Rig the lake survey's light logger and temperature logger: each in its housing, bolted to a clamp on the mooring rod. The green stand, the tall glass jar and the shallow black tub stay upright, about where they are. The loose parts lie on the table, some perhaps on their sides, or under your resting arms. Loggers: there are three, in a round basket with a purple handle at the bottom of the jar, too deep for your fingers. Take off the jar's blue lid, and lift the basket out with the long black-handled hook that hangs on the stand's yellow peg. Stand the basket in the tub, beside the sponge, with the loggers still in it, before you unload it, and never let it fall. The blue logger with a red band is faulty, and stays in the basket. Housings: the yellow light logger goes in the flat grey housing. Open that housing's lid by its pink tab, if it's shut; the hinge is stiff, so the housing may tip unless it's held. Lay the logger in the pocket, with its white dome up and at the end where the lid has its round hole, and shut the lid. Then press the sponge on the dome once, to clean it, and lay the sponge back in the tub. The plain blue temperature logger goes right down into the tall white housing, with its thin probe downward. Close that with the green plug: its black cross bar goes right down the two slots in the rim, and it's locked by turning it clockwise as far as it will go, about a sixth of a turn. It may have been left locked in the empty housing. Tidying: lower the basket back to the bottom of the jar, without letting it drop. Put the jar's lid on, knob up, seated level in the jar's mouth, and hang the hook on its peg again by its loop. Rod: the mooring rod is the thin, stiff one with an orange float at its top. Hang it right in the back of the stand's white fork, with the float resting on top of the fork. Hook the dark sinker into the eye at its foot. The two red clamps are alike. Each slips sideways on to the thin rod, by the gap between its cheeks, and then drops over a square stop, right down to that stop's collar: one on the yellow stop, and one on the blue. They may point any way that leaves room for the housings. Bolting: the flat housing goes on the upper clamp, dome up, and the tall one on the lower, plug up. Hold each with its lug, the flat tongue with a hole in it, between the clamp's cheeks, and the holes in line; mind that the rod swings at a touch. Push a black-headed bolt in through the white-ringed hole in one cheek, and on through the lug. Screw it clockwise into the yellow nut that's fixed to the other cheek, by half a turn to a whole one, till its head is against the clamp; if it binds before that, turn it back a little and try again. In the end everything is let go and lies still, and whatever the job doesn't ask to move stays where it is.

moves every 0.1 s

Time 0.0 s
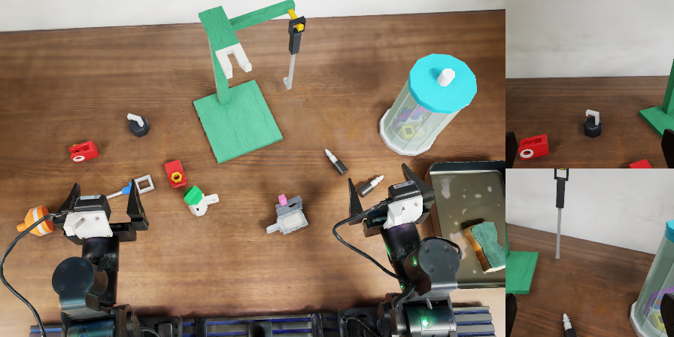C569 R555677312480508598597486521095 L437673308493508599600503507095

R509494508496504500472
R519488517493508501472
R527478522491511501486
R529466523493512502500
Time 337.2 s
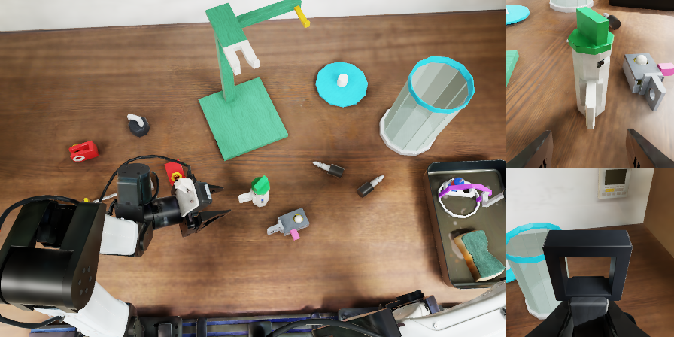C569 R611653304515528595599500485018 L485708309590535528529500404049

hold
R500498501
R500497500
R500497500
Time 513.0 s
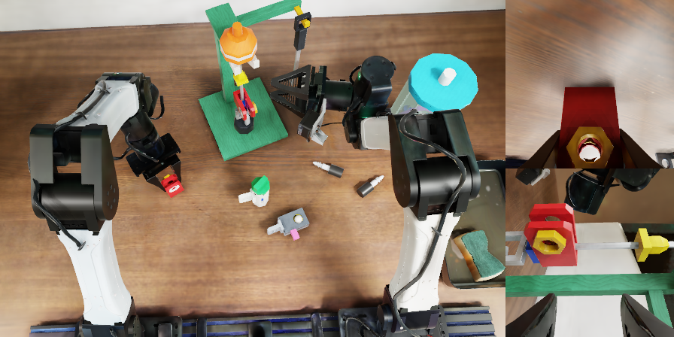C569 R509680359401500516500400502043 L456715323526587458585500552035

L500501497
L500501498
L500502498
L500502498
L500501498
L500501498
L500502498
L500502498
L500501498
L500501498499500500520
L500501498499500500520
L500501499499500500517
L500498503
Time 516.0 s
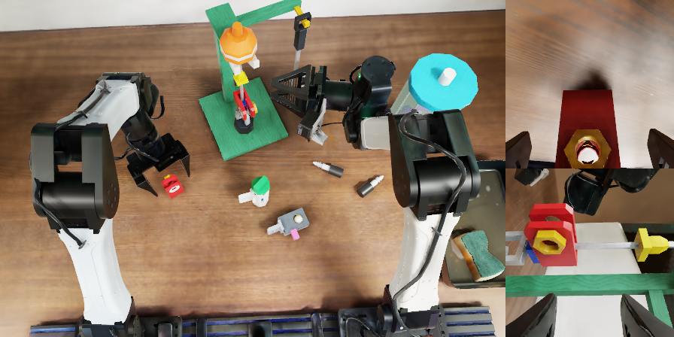C569 R509680359401500516500400502043 L456715323527587458585499552077

L496484513504500501500
L493480513503500501500
L491477512
L490477511
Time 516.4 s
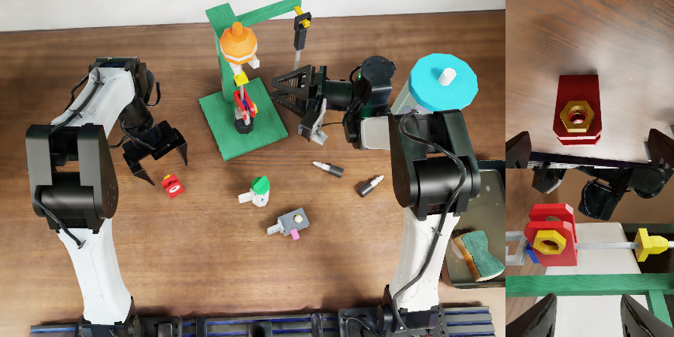C569 R509680359401500516500400502043 L456708327527587460585499553077

L490479510
L493481500503499507500
L495482491504498513500
L495484489507495518500
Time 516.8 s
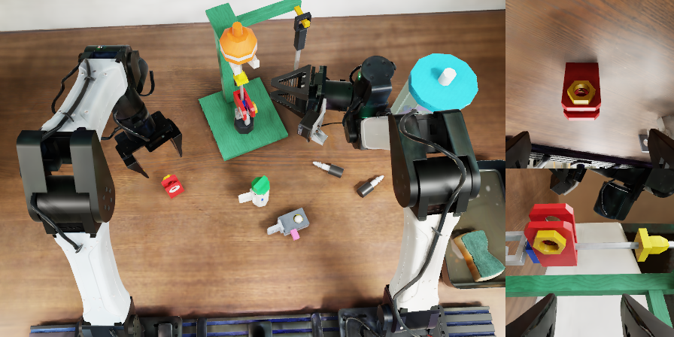C569 R509680359401500516500400502043 L454701329524590464583500555077

L494487491510492521500
L495493492511491523500
L494497490510490524500
L496499487510490525500
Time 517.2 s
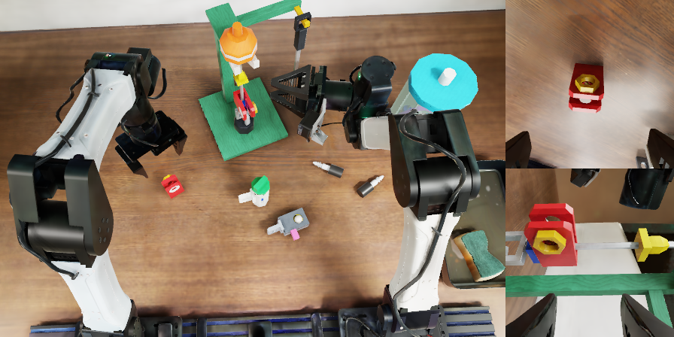C569 R509680359401500516500400502043 L455697327508597478578507562077

L497498485512490525500
L499498482513491525500
L499498482515492524500
L500501481516493524500
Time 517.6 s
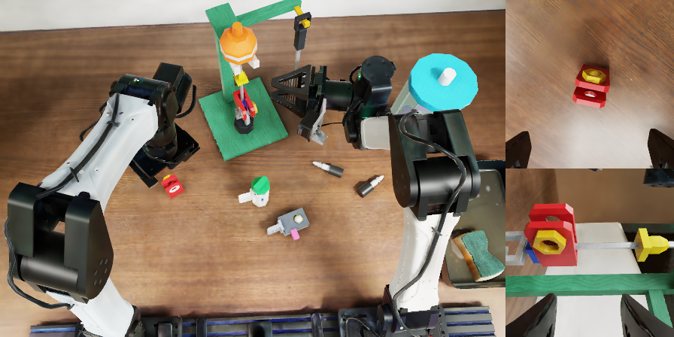C569 R509680359401500516500400502043 L458695322489599494573512568077

L500503481517494523500
L501505481519495523500
L502506482520496522500
L502506483522498521500
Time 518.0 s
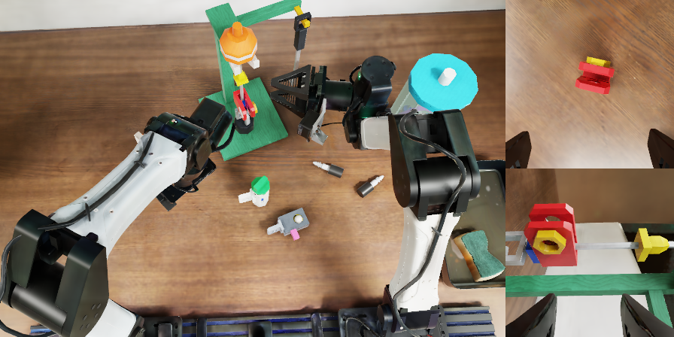C569 R509680359401500516500400502043 L463697316471595513571512570077

L501507485523499520500
L500507487524500519500
L499507489524501519500
L497507491525502518500
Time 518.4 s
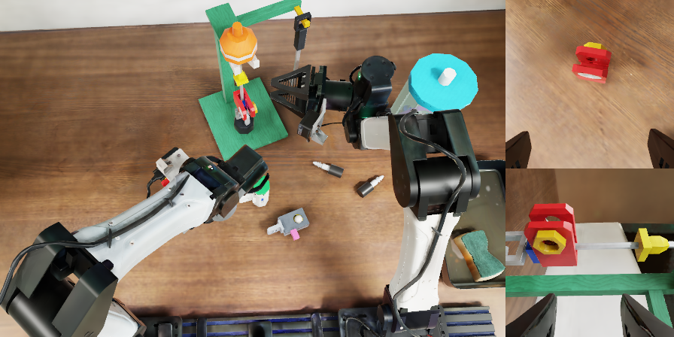C569 R509680359401500516500400502043 L468700311459585534572507569077

L497506492526503518500
L495506494526504518500
L494506496526505518500
L491508497525505519500
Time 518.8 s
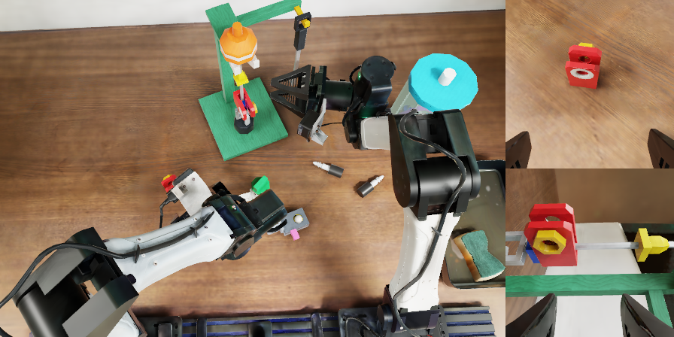C569 R509680359401500516500400502043 L470703308453569556576499565077

L489508497524506520500
L487506499524507521500
L486505500524508521500
L485503500523508521500
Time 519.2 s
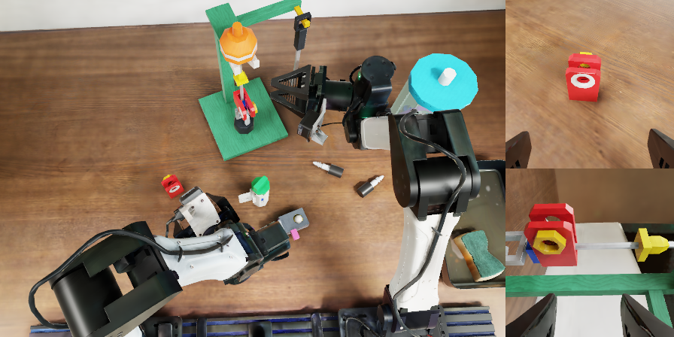C569 R509680359401500516500400502043 L469707307449548571580498560077

L486500500521508521500
L487498503516506517500
L489497505511505512500
L489496506507504509500
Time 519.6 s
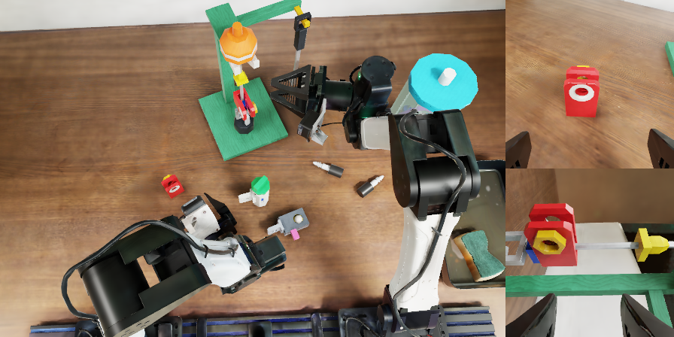C569 R509680359401500516500400502043 L468709308450533580583494555077

L487498504502503511500
L484498504500501512500
L486496502500501511500
L488495500501501510500
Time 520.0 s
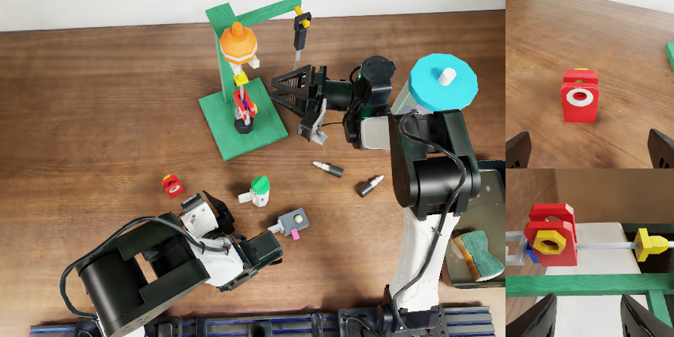C569 R509680359401500516500400502043 L467710310449532580584497554077

L489495499501501509500
L490495499502501507500
L490495498502500507500
L490494498501500507500
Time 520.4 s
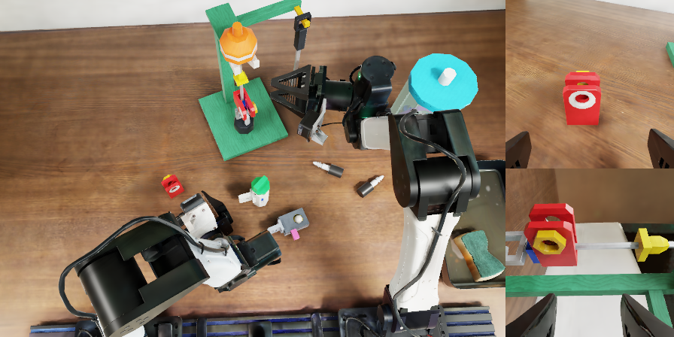C569 R509680359401500516500400502043 L466709310449530581584499554077

L493495499502500504500
L495497499
L497498499
hold
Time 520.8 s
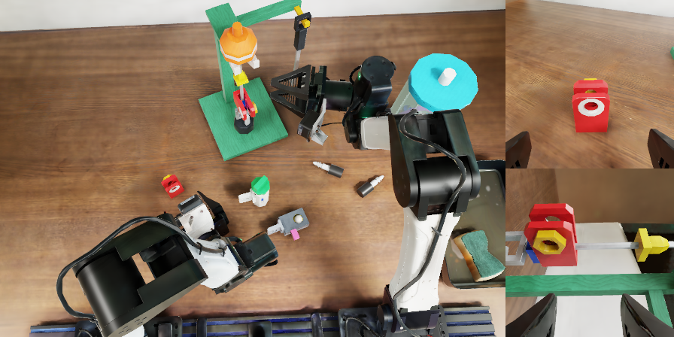C569 R509680359401500516500400502043 L464708309448527581584502554077

hold
hold
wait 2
L498504500498500502500
L496508500497500504500
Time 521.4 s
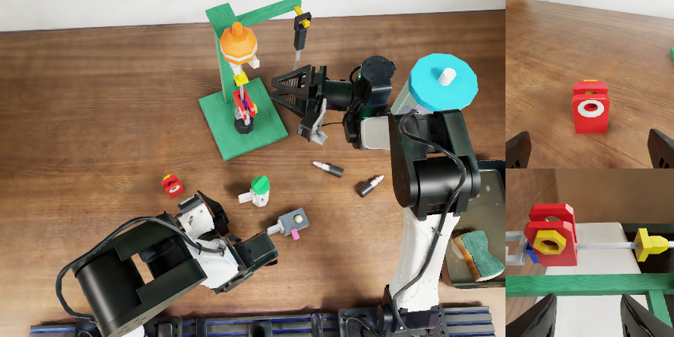C569 R509680359401500516500400502043 L464708309448527581584501554077

L484514501492500511500
L475519501489500516500
L473519499486501520500
L483517505488503516500
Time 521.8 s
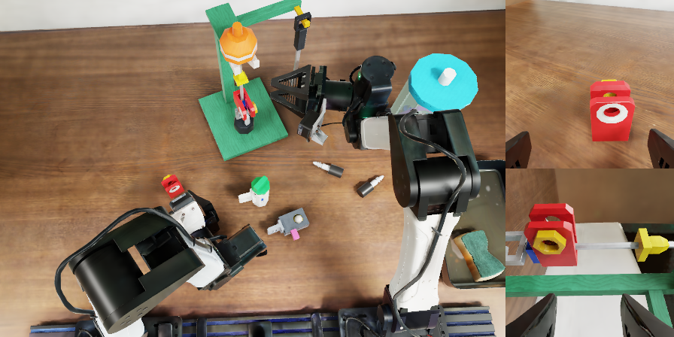C569 R509680359401500516500400502043 L459712311445527579583505555077

L493514511492503509500
L496512510492503508500
L497512507492503507500
L500511507494503504500
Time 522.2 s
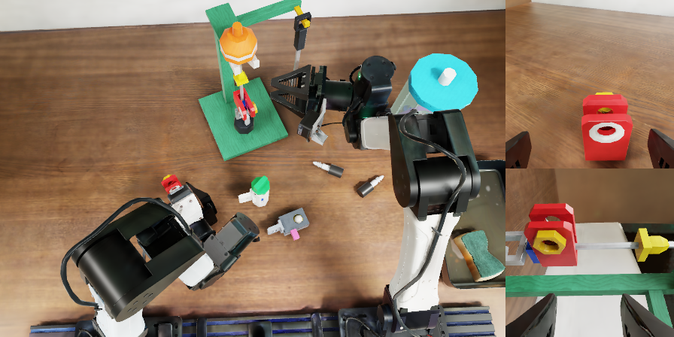C569 R509680359401500516500400502043 L458712316445525580583504556077

L500510507495503502500
L501510506496503501500
L501510505496503501500
L502511505496503500500
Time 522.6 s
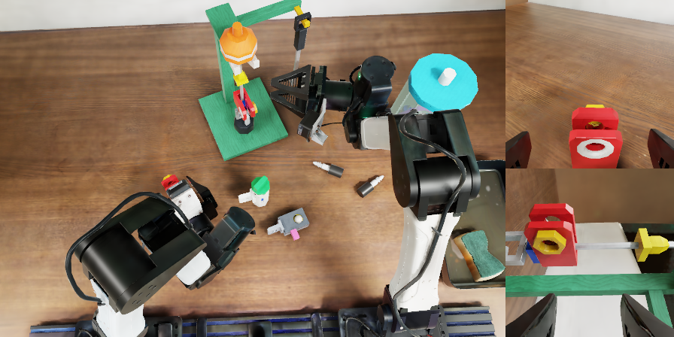C569 R509680359401500516500400502043 L458711319446524581583499556077

L501511505497503500500
L501512503496503501500
L501513500494503503500
L502512499494503503500
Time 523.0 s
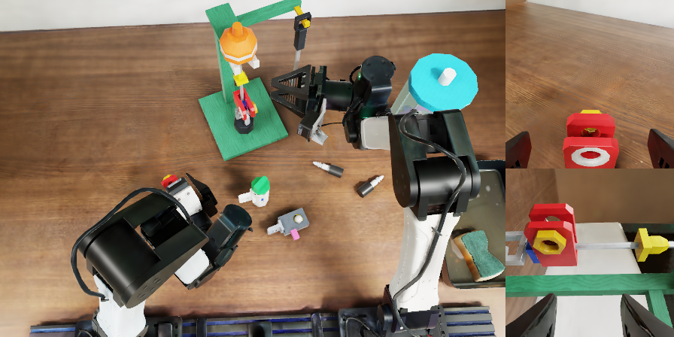C569 R509680359401500516500400502043 L458711320447524581583498555077

L502511499495503502500
L502511499495502501500
L502511499495502501500
L502509500497502500500
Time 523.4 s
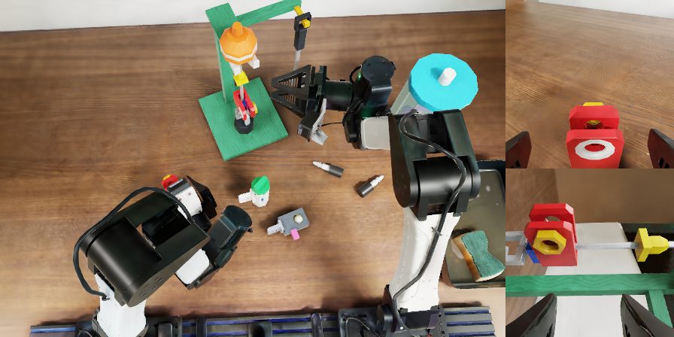C569 R509680359401500516500400502043 L458713319447526581584502554077

L503505501
L502503501
hold
hold
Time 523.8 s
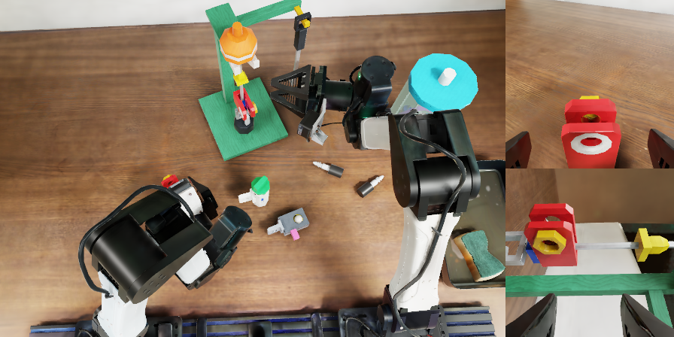C569 R509680359401500516500400502043 L458714319448527581585502553077

L500499500500500500460
L500499500501500500460
L500499500501500500460
L500499500500500500461
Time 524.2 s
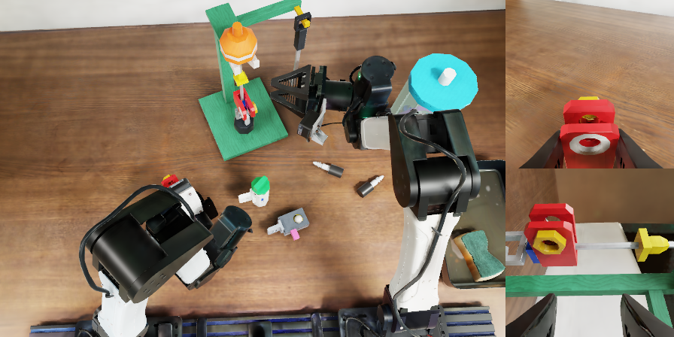C569 R509680359401500516500400502043 L458714320449527582585500553034

L499500499499500501467
L500500500500500501467
L500500500500500500467
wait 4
L502495502501500499490
L505490504503500497490
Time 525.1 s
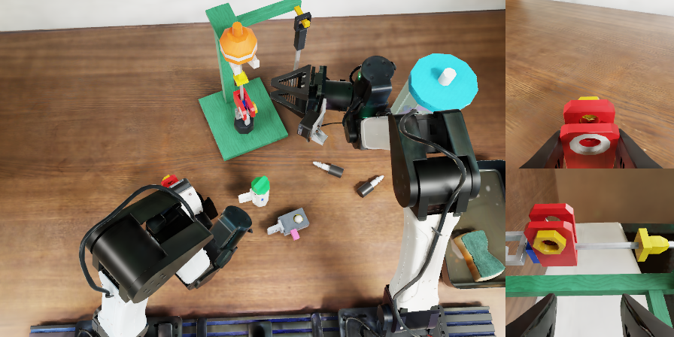C569 R509680359401500516500400502043 L458714320448527581585501553034

L506478506504500495490
L507466507507500493490
L509455509509500491490
L509453509508499492490
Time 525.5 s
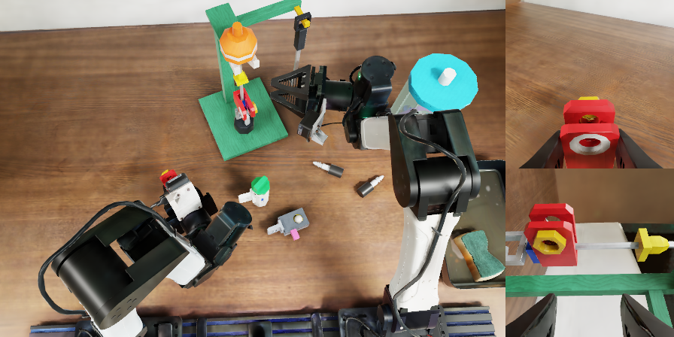C569 R509680359401500516500400502043 L459706320449527582585500553034

L501458505500504496490
L495462502494509498490
L495467505489514502490
L499474508485519506490
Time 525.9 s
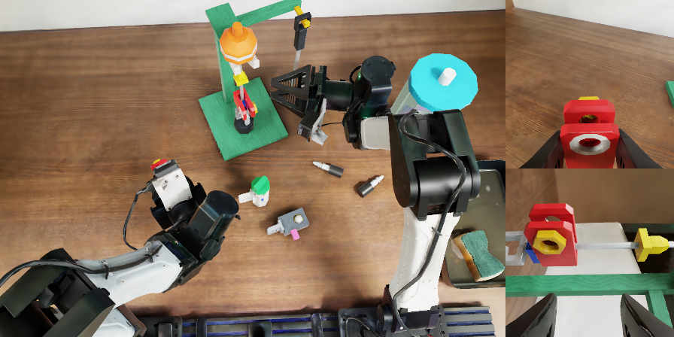C569 R509680359401500516500400502043 L457694321455532583588502547034

L506479513486524508490
L510480517487527508490
L515480520491529510490
L518478522494531511490
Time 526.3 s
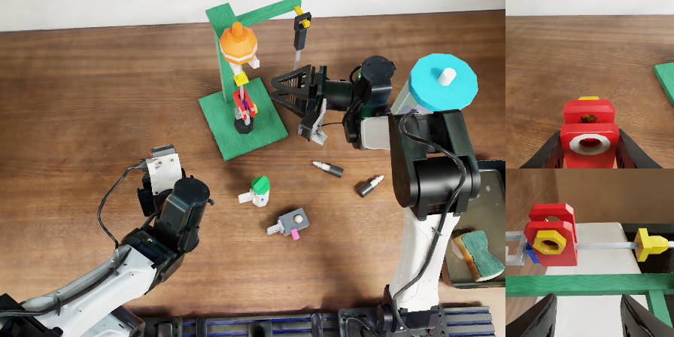C569 R509680359401500515500400502043 L456690325470542586595515526034

L521475524499531512490
L521471524502531513490
L522470524505531514490
L522469523507530515490
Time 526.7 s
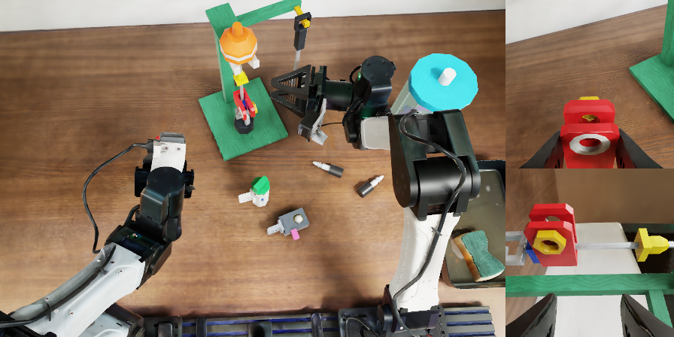C569 R509680359401500515500400502043 L459687331488541591596527500034

L522468523509529516490
L522469522509528516490
L522471522510527517490
L522472521511526517490
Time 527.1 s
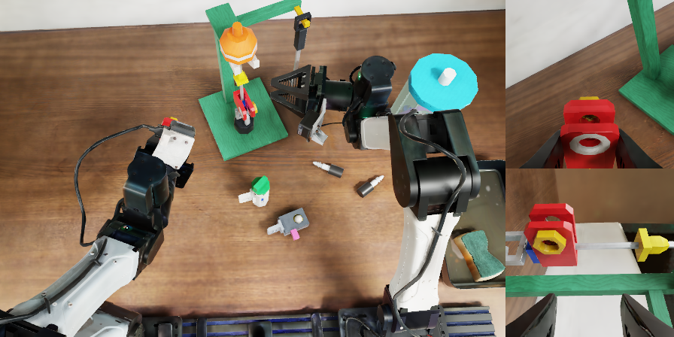C569 R509680359401500515500400502043 L462681337504534594588543481034

L522472520512525517490
L522472519512525517490
L522471519513524517490
L522470518515524517490
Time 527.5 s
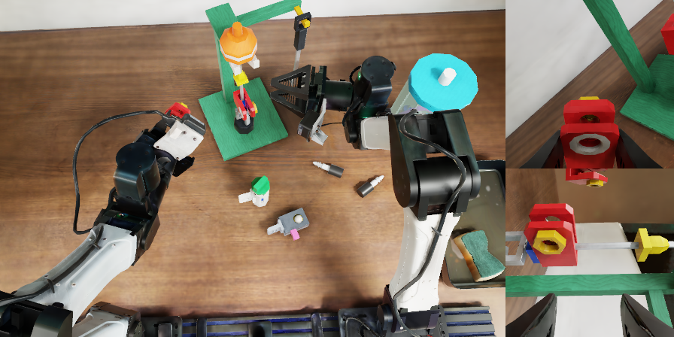C569 R509680359401500515500400502043 L466677342519528594574558467034

L522470518516524517490
L522472517516523517490
L522472516516523517490
L523471515517522516490
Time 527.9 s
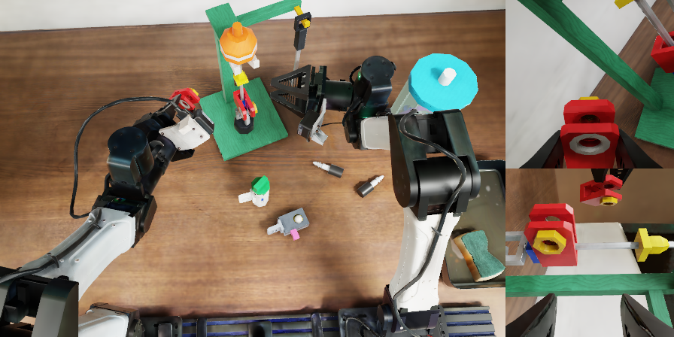C569 R509680359401500515500400502043 L470673347534522591556573462034

L522470515518522516490
L523471515518522516490
L523472515519522516490
L523472514520521515490
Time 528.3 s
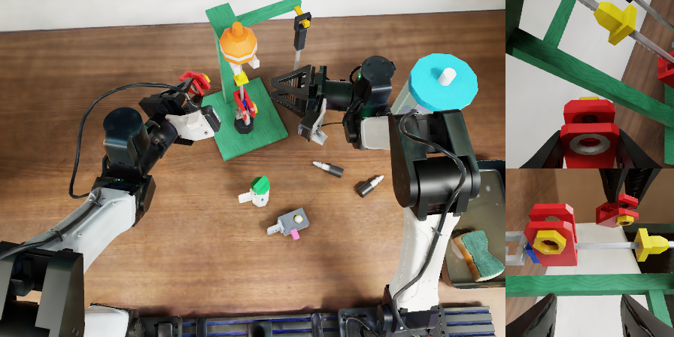C569 R509680359401500515500400502043 L475669353548516586537586464034

L523473513520521515490
L523474513520521514490
L522474512520520513490
L521475511520519512490
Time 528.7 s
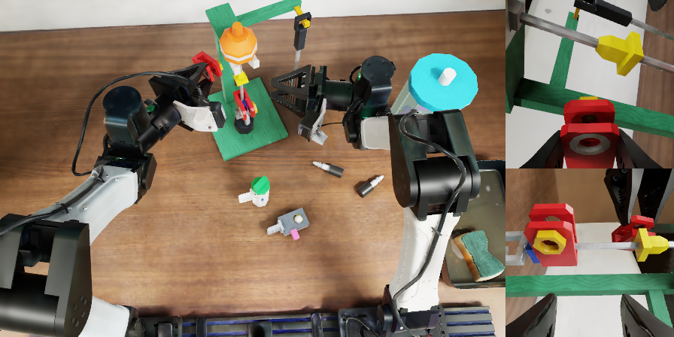C569 R509680359401500515500400502043 L481665358562510578518594473034

L519477509519517511490
L517478508517515509490
L515480506516513508490
L514481506515512506490
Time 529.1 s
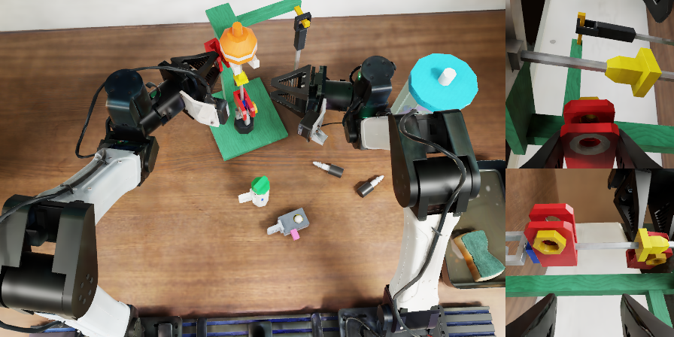C569 R509680359401500515500400502043 L485662361571506570507599484034

L513483506513511506490
L513484505512511505490
L510485503510508504490
L509487502509508503490
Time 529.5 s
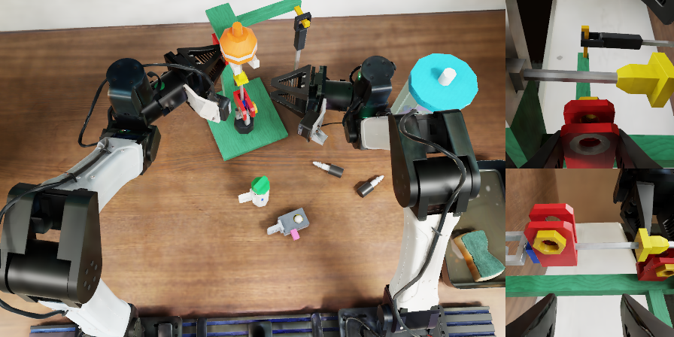C569 R509680359401500515500400502043 L488660363576504565501600493034

L509487503508508503490
L508488502507506502490
L507489498505505501490
L507490495504504500490
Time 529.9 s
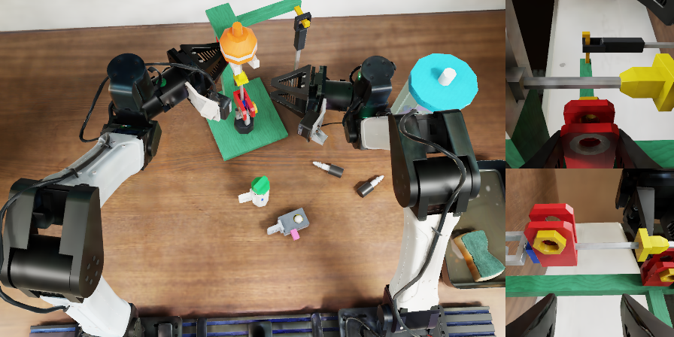C569 R509680359401500515500400502043 L489659364578503562498600497034

L508490493503503499490
L507490494503503499490
L506491495503503499490
L505491495503502499490
L505491495503502499490
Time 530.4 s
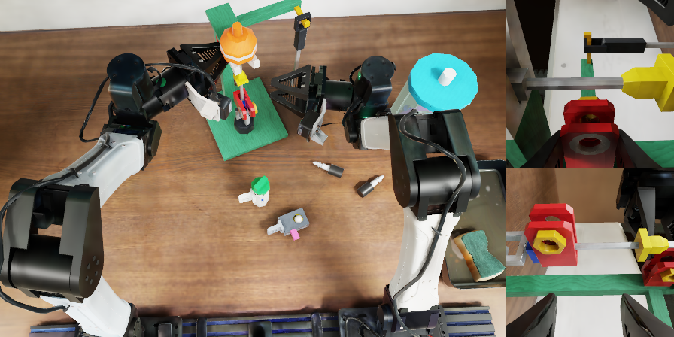C569 R509680359401500515500400502043 L489659364578503562498600498034

L505492495502502499490
L505493495502502499490
L505494495
L505495495
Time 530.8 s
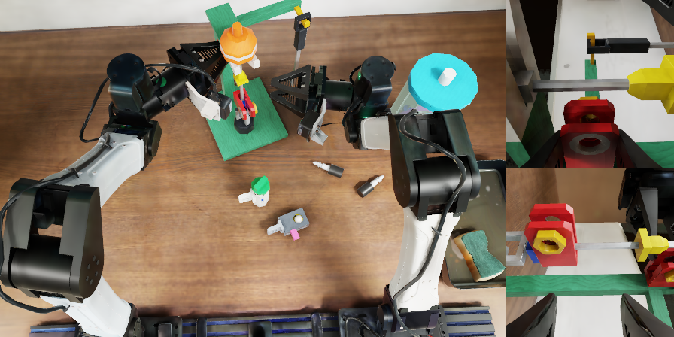C569 R509680359401500515500400502043 L489658364578501562498600500034

L504496495
L502496496
L500496497
L500495498
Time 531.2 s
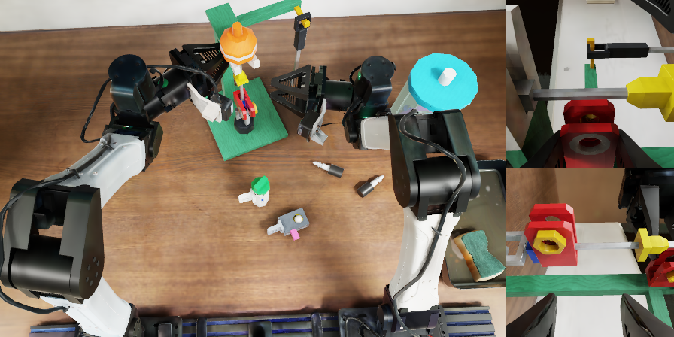C569 R509680359401500515500400502043 L490658363579501561499600500034

L500496499
L500498500
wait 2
L501499498
L502499495
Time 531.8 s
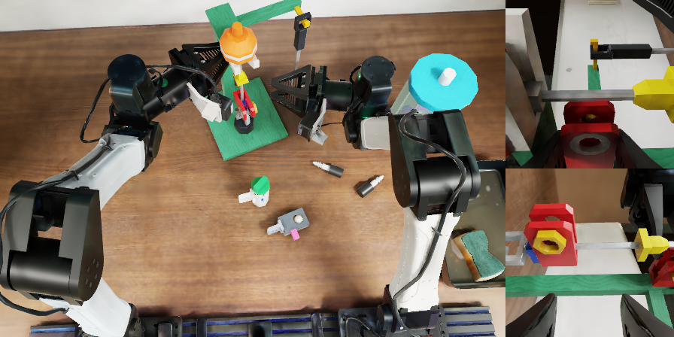C569 R509680359401500515500400502043 L490657362579501561499600500034

L502500493500501500490
L502500493
L502501494
L503501493
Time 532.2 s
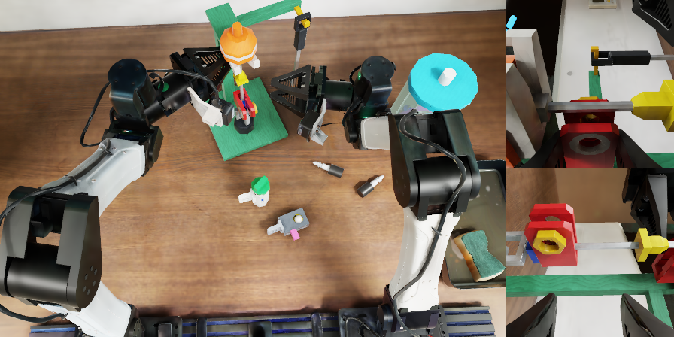C569 R509680359401500515500400502043 L491657360580501560499600500034

L502500495
hold
hold
L499502501
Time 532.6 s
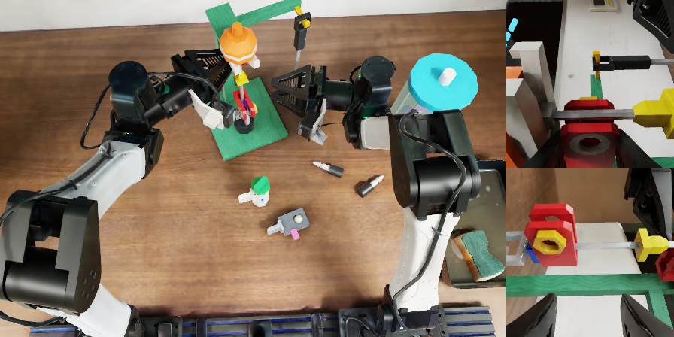C569 R509680359401500515500400502043 L492656358580501560499600500034

L499502501
L499502502
L499501502
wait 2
L500501500
L501501498
L502501497
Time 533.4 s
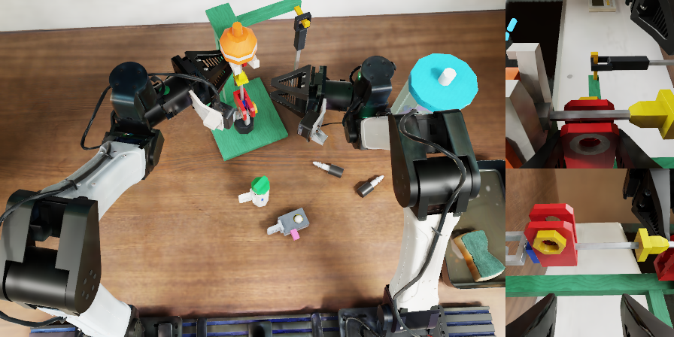C569 R509680359401500515500400502043 L492657358580501560499600500034

L502500496
L501498495
L501497495
L502497494
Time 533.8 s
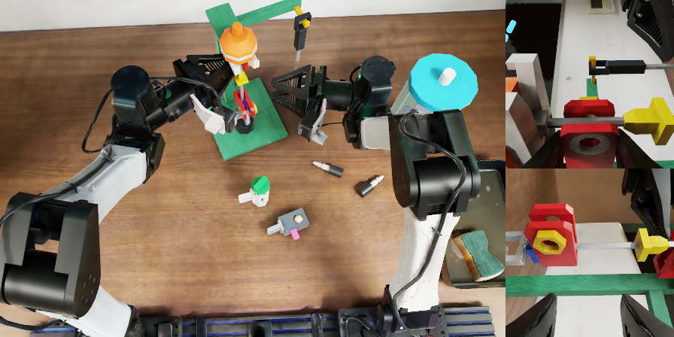C569 R509680359401500515500400502043 L492657357581501559499600499034

L503497494
L503497493
L502497493
L502498493
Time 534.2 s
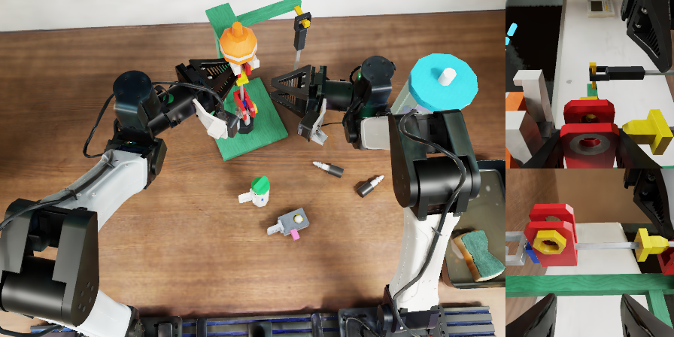C569 R509680359401500515500400502043 L493657354581501559499600499034

L502498493
L502499493
L502498493
L503498493
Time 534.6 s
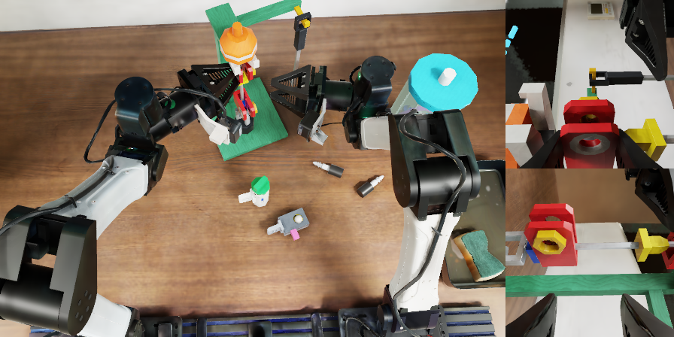C569 R509680359401500515500400502043 L494657351581501559499600500034

L503498493
L502499496
hold
hold
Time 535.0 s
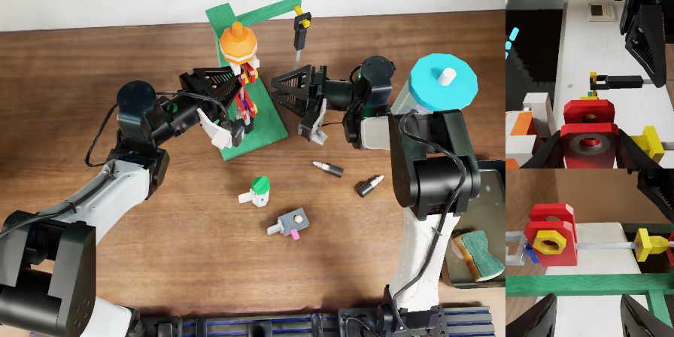C569 R509680359401500515500400502043 L495657350581501559499600500034

hold
L499501500
L499504500
L500505500
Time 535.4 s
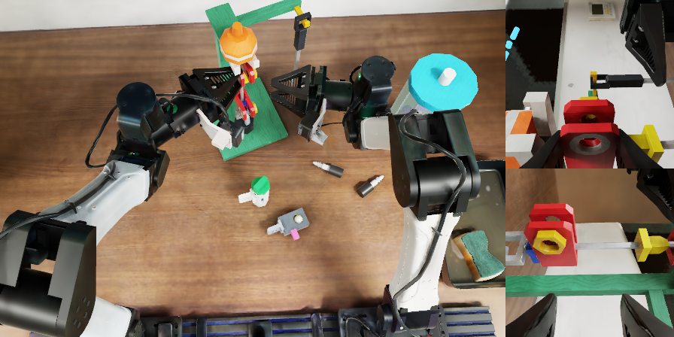C569 R509680359401500515500400502043 L495657350580500560499600501034

L500507501
L500508501
L500511502
L501513502
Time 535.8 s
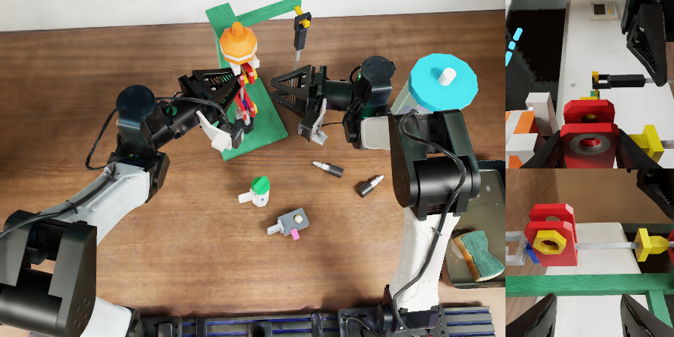C569 R509680359401500515500400502043 L495657349580499560500600502034

L501514503
L501517503497500501490
L501519503497500501490
L501521504496500501490
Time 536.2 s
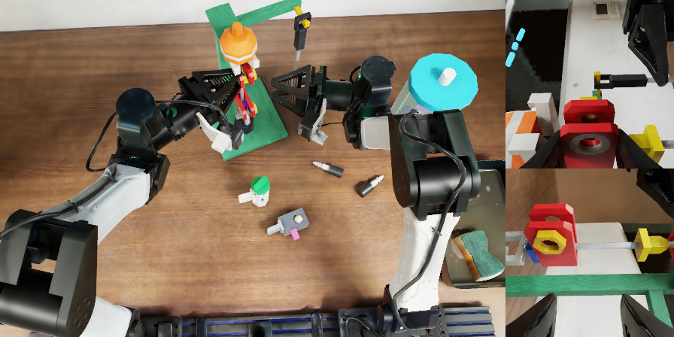C569 R509680359401500515500400502043 L495657349580498560500600504034

L501523504496500501490
L501523504496500501490
L501523504496500501490
L501521504495500501490
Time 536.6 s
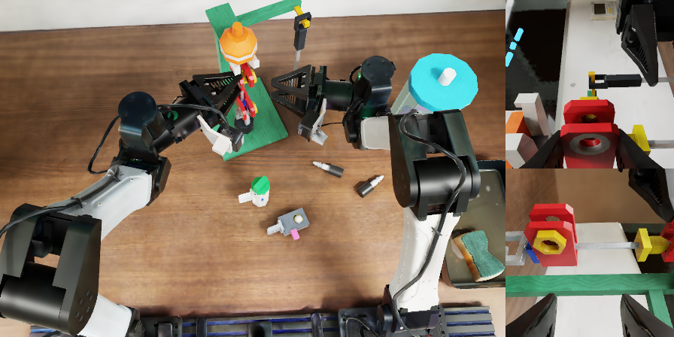C569 R509680359401500515500400502043 L495659349580498560500600504034

L501518504496500501490
L501516504496500501490
L501516504496500501490
L501516504496500501490
L501516504496500501490
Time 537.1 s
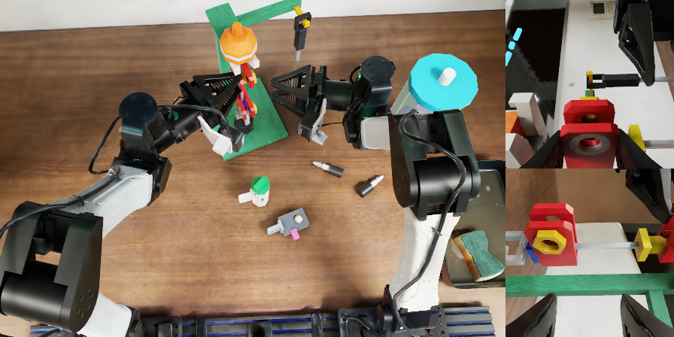C569 R509680359401500515500400502043 L495660349580498560500600504034

L501514503496500501490
L501511502496501501490
L501505500
hold
